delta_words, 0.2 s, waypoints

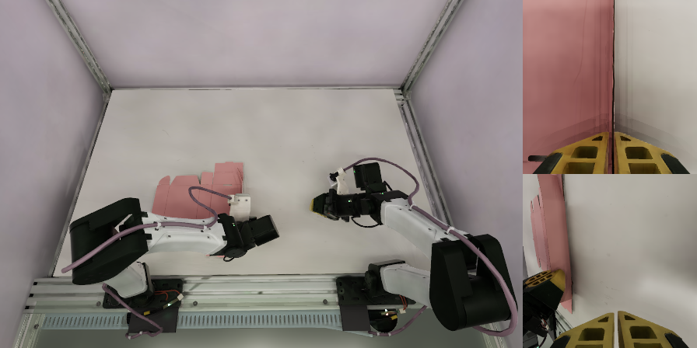R 147 784 329, -75 64 19, 65 76 0, 0. L -60 825 303, -1 80 60, 100 2 0, 1. Camera 852, 0 87 49, 100 0 0

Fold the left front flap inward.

R right 0 tipaway 0 L right 1 up 3 away 1 tipaway 0 close 1
